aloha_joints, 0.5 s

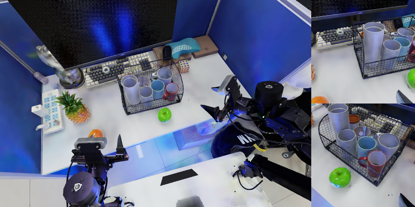R joints 18 53 55 -28 -20 -12, 288 -148 281, 68 57 -45, 65 -76 1, 87. L joints -17 24 41 -34 -4 -1, 227 252 278, 93 -21 -31, -21 -98 1, 87. Camera 67 120 773, 44 -11 -89, -24 -97 0
[-0.294, 0.412, 0.718, -0.591, -0.066, -0.010, 0.99, 0.314, 0.929, 0.956, -0.497, -0.344, -0.201, 1.00]

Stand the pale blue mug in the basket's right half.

[-0.294, 0.412, 0.718, -0.591, -0.066, -0.010, 1.00, 0.310, 0.937, 0.949, -0.482, -0.328, -0.191, 1.00]
